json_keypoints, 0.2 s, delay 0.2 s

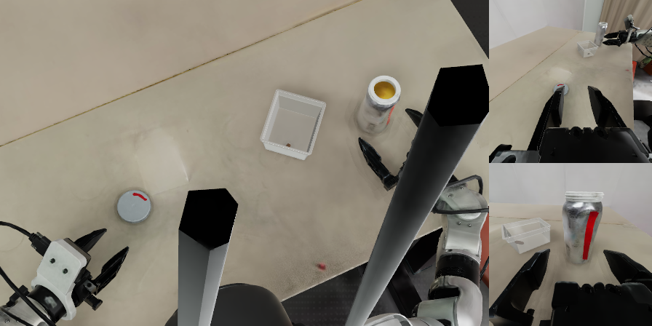R 308 -341 40, 97 21 -15, 21 -98 -1, 85. L 266 98 119, 48 -79 -37, -85 -52 1, 36. Camera -20 19 1078, 32 -12 -94, -36 -93 0
{"right": {"points": [192.1, -366.4, 58.7, 297.0, -290.0, 40.8, 319.0, -392.8, 40.0]}, "left": {"points": [207.6, 193.3, 163.9, 241.7, 83.5, 119.4, 289.6, 112.9, 119.0]}}

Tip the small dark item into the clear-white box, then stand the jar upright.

{"right": {"points": [173.7, -371.5, 74.2, 279.6, -295.6, 59.9, 300.9, -399.1, 58.8]}, "left": {"points": [207.7, 193.4, 164.0, 241.6, 83.5, 119.5, 289.7, 113.0, 119.1]}}
